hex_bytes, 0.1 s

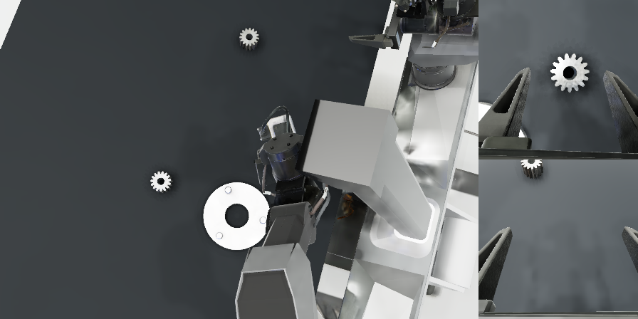R 235 779 416, -84 46 28, 31 -1 95, 94. L 75 840 164, -15 81 57, 97 0 25, 61. Camera 905, 0 99 17, 100 0 0

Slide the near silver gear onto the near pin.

8008008008008008000007F780A83180080080059B
